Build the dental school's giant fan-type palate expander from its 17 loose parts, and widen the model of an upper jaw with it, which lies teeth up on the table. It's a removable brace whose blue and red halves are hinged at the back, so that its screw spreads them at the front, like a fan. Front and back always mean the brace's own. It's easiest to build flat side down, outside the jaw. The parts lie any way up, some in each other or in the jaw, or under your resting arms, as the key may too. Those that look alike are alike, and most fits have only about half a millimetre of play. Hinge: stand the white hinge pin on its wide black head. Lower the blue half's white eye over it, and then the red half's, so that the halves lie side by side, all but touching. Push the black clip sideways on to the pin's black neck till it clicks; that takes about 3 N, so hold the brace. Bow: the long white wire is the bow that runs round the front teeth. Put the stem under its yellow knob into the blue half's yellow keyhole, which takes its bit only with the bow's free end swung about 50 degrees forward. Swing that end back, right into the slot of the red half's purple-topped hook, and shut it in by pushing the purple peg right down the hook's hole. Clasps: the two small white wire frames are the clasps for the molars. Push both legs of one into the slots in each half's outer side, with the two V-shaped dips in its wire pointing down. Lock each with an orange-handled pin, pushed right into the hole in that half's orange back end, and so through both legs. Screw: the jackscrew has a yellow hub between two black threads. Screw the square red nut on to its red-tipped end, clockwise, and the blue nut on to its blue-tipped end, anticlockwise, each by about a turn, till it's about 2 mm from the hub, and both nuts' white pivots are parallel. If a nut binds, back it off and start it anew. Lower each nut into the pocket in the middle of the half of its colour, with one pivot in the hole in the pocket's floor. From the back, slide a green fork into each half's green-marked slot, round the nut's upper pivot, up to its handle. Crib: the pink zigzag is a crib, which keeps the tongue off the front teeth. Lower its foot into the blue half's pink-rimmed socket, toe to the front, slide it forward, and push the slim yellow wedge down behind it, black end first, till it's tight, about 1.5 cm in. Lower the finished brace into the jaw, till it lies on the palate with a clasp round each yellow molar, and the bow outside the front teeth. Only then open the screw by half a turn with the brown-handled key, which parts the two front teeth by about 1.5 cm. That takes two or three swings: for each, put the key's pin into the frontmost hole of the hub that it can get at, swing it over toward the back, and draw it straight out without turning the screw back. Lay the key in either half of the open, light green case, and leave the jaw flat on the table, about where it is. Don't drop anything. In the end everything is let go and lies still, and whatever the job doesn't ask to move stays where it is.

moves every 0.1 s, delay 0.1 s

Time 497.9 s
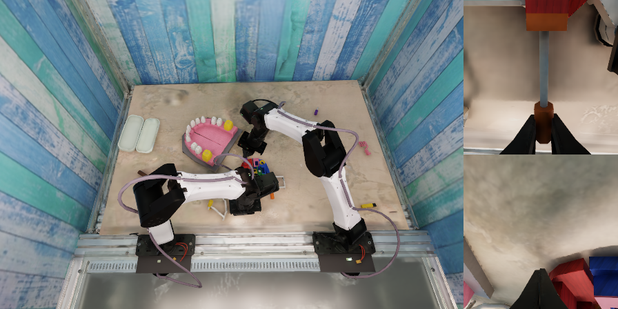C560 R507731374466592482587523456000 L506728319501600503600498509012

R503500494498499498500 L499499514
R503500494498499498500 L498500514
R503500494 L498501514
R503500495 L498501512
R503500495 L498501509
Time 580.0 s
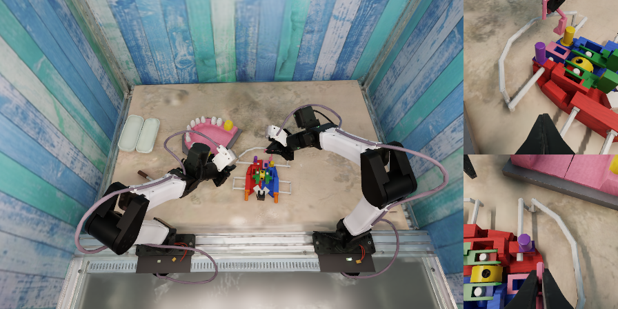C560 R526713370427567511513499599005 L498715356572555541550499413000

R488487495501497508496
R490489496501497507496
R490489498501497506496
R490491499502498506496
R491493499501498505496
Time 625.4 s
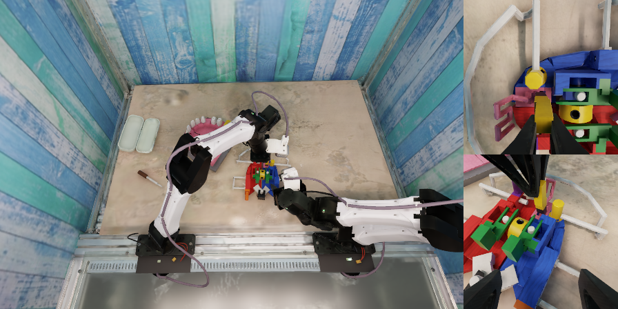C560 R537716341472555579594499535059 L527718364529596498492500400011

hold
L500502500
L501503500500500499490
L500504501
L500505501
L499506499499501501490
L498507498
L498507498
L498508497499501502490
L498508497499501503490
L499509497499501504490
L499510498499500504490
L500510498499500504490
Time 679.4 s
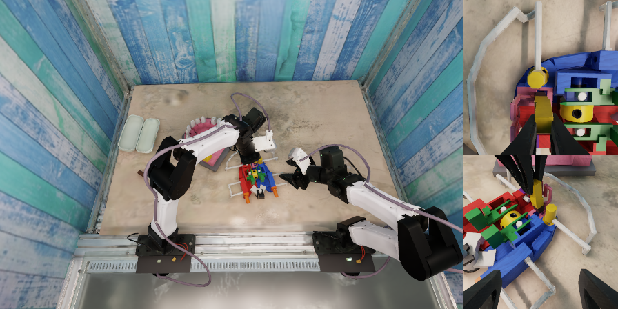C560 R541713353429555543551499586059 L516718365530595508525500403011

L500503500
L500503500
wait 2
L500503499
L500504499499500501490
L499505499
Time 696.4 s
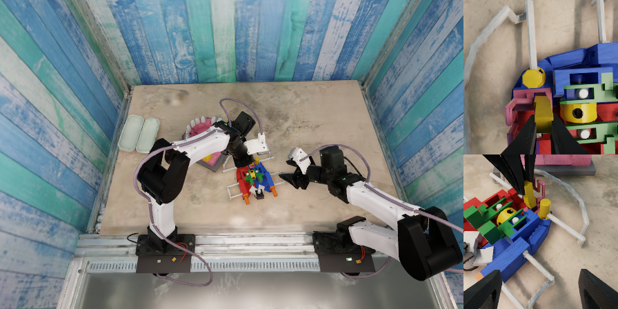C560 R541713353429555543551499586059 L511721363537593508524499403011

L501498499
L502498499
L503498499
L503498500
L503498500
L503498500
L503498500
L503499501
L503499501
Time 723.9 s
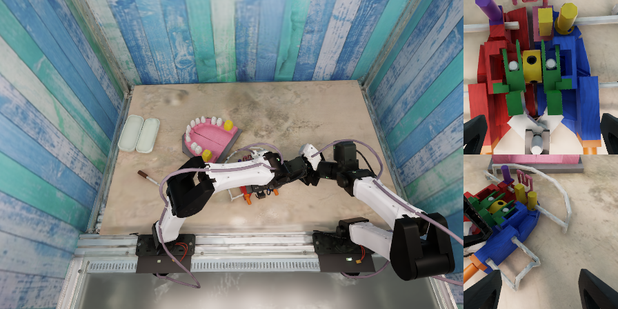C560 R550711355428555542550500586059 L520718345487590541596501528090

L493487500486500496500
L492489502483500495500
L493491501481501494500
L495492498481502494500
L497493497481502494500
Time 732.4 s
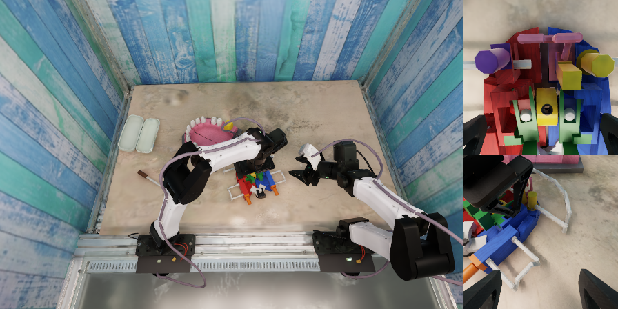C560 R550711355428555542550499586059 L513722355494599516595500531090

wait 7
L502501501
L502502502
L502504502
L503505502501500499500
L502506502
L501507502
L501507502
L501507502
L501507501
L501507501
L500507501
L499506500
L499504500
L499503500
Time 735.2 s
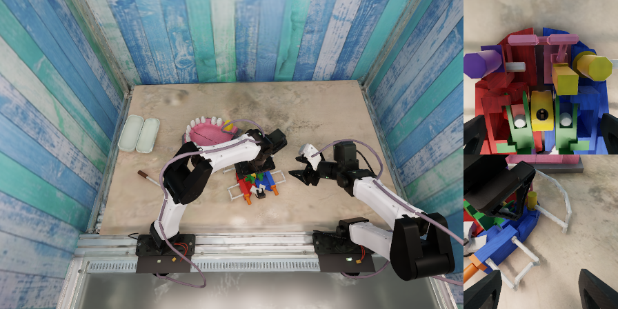C560 R550711355428555542550499586059 L514724356496598517595499531090

L498507501
L499504501
L498504501
L498504501
L498504501
L498504500
L499504500
L499504500
L499503500
L499503500
L500503500
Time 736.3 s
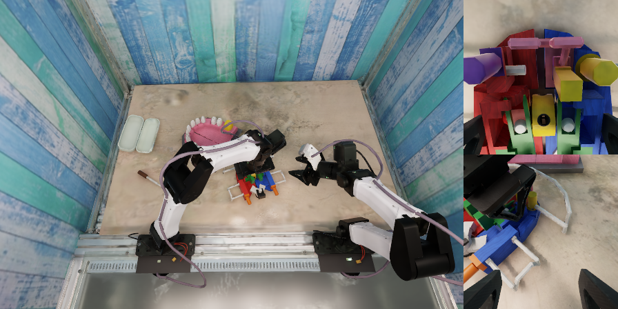C560 R550711355428555542550499586059 L514726356495598517595499531090

L500502500
hold
hold
L500499500500500501492
L500499500500500500492
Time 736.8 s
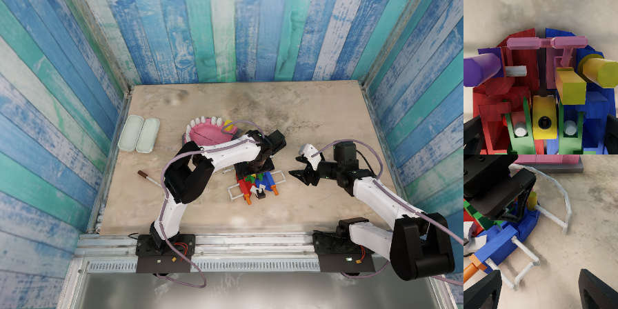C560 R550711355428555542550499586059 L513726356495598517595500531087

L500499500500500500484
L500499500500500501484
L499499499499500501484
L500500500499500501484
L500500500499500501492
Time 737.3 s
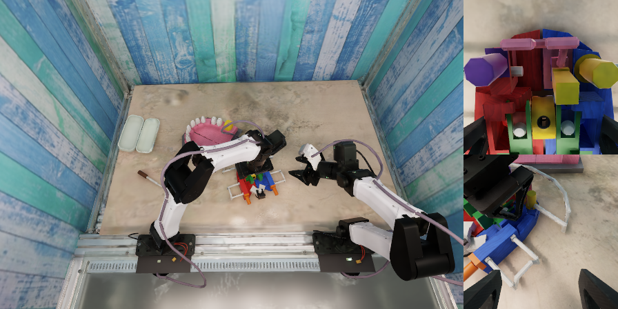C560 R550711355428555542550499586059 L514726356495598517595499531081

L500500500499499501492
L500500500500499500492
hold
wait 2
R505495499499499500500 L497495498499500501490
R510490497498497500500 L495489496498500502490
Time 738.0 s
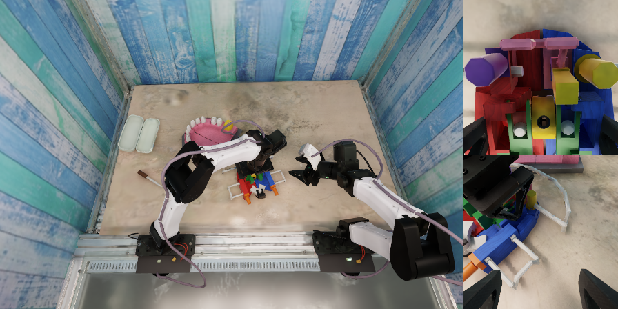C560 R550711355428555542550499586059 L514726356495598517595500531081

R514481503497497501500 L494478495498500503490
R512472509497496503500 L493466494498500503490
R504470518495495506500 L493454494
R497476524491494508500 L496444497
R487485527488493510500 L499443499502500497490
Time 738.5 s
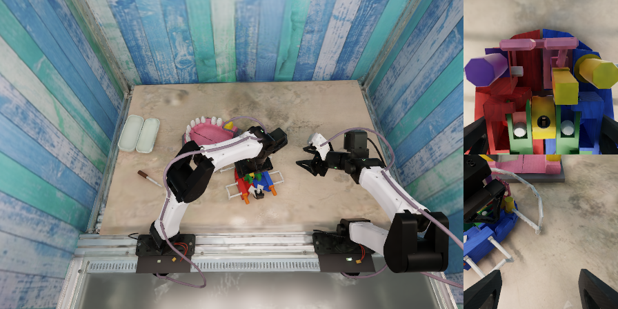C560 R555702363428554542551501586059 L512720355490599513595506531081

R481487529488493510500 L499444500502500497490
R480490523489493510500 L498451498502499497490
R476491524488494510500 L494458503502497497490
R472492525487494511500 L490466507503495496490
R473494522487494510500 L488470509503494496490
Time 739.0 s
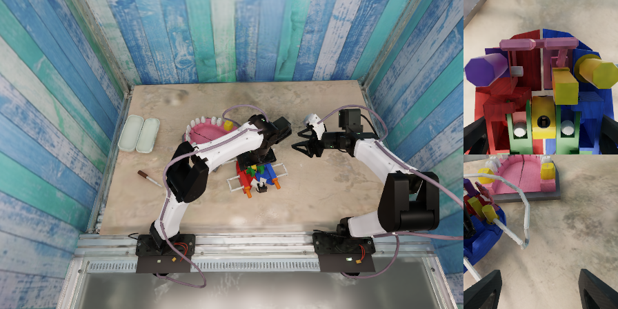C560 R550698377421552533546512588059 L513710357491599514595505532081

R472495522487495509500 L481473517503490496490
R470495521488495509500 L476472523504486496490
R472496517489496508500 L477472523504487495490
R470498516489496508500 L474473525504485495490
R468499517489496508500 L473475526504485496490
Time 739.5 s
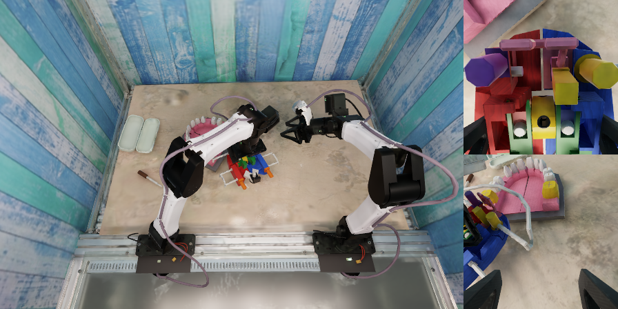C560 R541697386417549525541524588059 L503709366488599511589505546081

R469497518491496508500 L476475523504486496490
R467498519492496508500 L475477524504486497490
R466497519492496507500 L473480525504485497490
R468497519494496507500 L475482522503486498490
R470498516495496506500 L473482524503485498490
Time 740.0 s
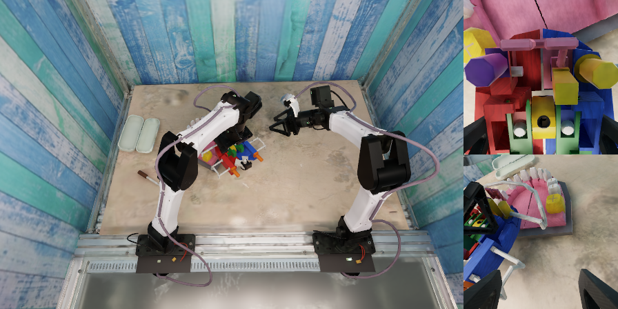C560 R529697394414547519536532587059 L491708376487599510578504562081

R474500513495496506500 L471481526503484498490
R478500512496496505500 L475480523503486498490
R483500508497497504500 L473480523503485499490
R488500503497497503500 L473480522503485499490
R491500501497497503500 L475480520503486499490
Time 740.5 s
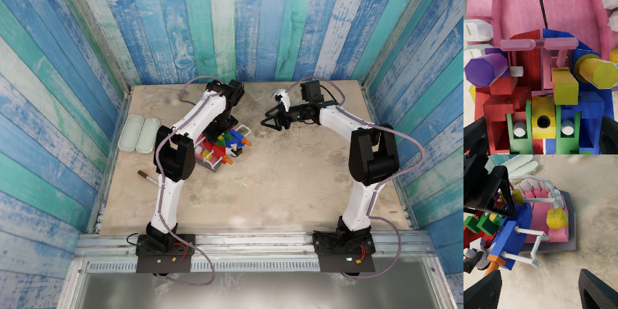C560 R524697397412545516534535587059 L479708387485599507564504576081

R492500501498497503500 L477480518503488499490
R492502501497497503500 L481480514503490499490
R493503500497497503500 L486480511504492499490
R494503500497498502500 L490480508504494499490
R496501499 L492480507504495499490
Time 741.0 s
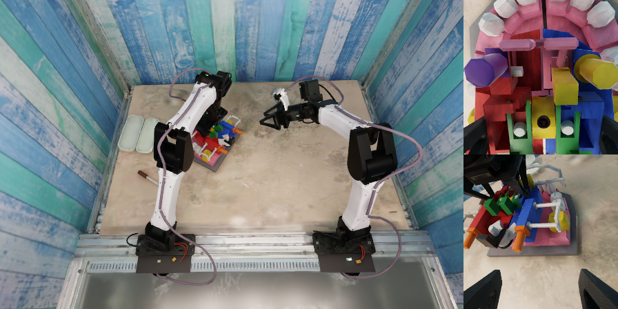C560 R523697398411544514532537587059 L472708394484599506554504584081

R498499499 L493480506504495499490
L494480504504496499490
L495483502504497499490
L496485501504497499490
L497488502504498499490
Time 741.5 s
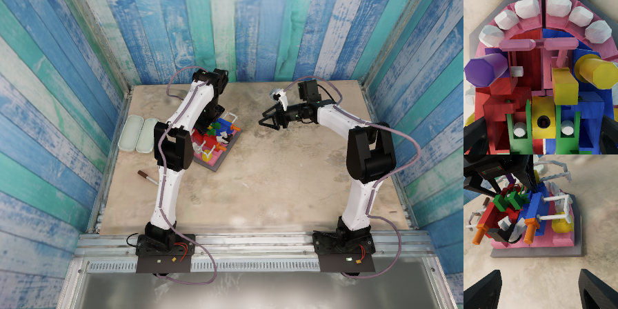C560 R522697397411543513531538587059 L470708397484599505551503586081

L497489502504498499490
L498489502504498499490
L498489502504498499490
L499488502504498499490
L499488501504499499490
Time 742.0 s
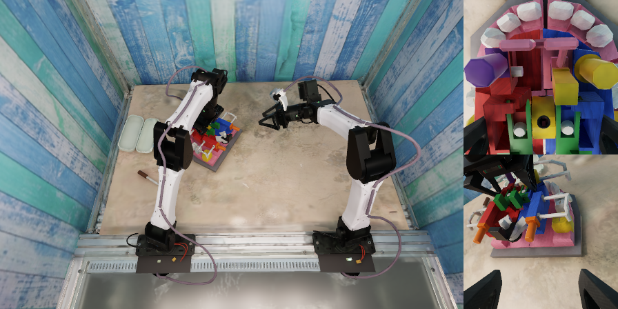C560 R522697397411543513531538587059 L469708397484599505550504586081

L499488502504499499490
L500488502504499499490
L500488502504499499490
L500489501504499499490
L500489501504499499490
L500489501503500499490
L500488501503500499490
L500488501503500499490
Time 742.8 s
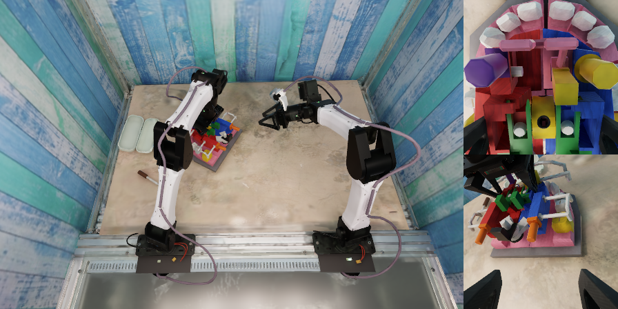C560 R522697397411543513531538587059 L469709397484599505550503587081

L500488501503500499490
L500489501
L500493501
L500497501
hold
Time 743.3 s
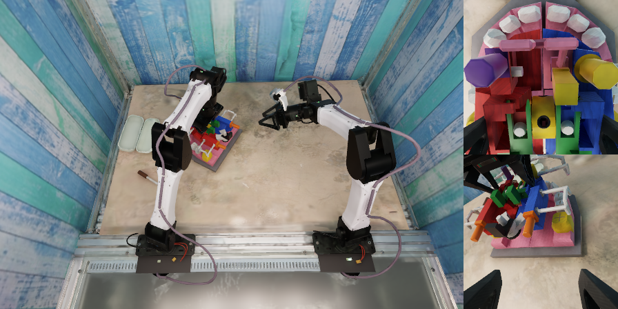C560 R522697397411543513531538587059 L469706397485599508550500587081

hold
hold
L499502500
L499503499
L499503499
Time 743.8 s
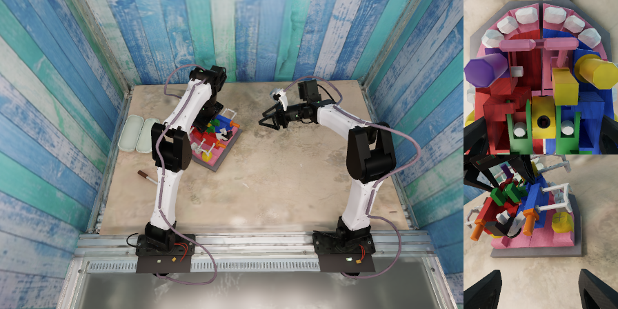C560 R522697397411543513531538587059 L469705397486599509549499587081

L499503499
L499506501
L499509503500501500490
L499509503
L499512503
L500515503
L501514502
L501513502
L501513501500501500490
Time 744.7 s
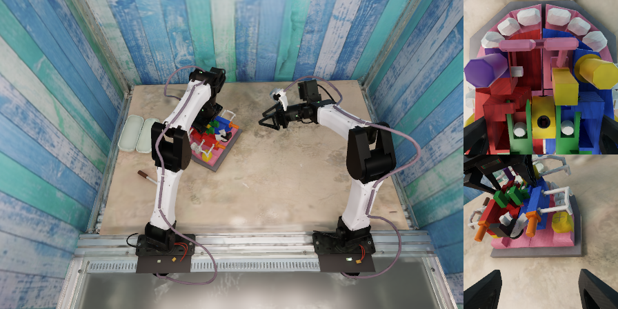C560 R522697397411543513531538587059 L468708397485599508549500587081

L500512500
L501508501
L501506501
L501504502
L501504501
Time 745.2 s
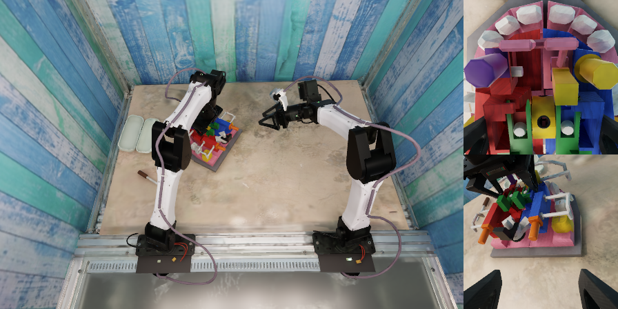C560 R522697397411543513531538587059 L468710397485599507549501587081

L501503501
L501503500
hold
hold
L501498501
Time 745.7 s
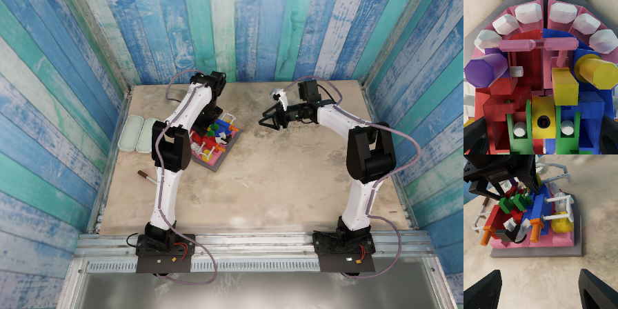C560 R522697397411543513531538587059 L468711397485599507549501587081

L501497501
L500498500
hold
hold
hold
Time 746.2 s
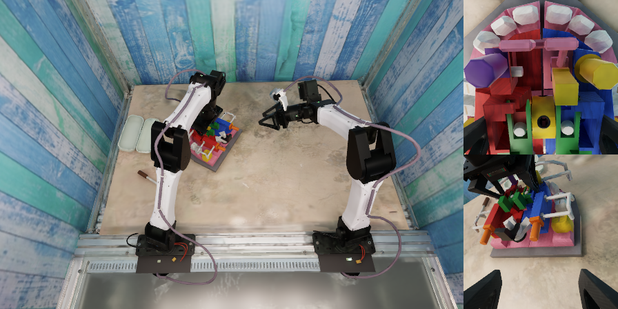C560 R522697397411543513531538587059 L468710398485599508550500587081

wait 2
L501503501
L502505501
L502507501
L502509501
L502511500
L502510501
L503509501
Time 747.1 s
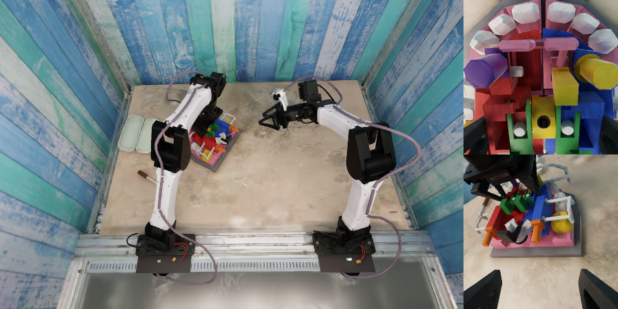C560 R522697397411543513531538587059 L468713397485599507550501587081

L503507502
L502508501
L502508500
L502505499
L502500500
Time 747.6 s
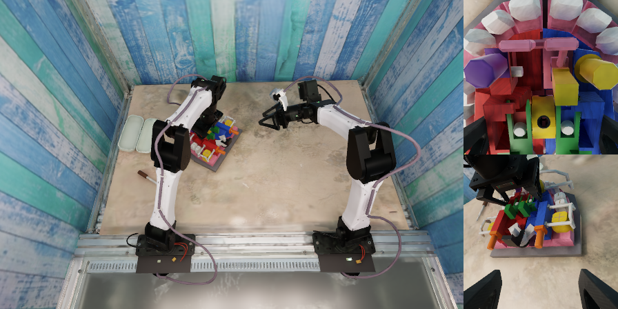C560 R522697397411543513531538587059 L468717397485599507550502587081

L503497501
L503496501
L502497501
L502497500
L502498500
L502498500
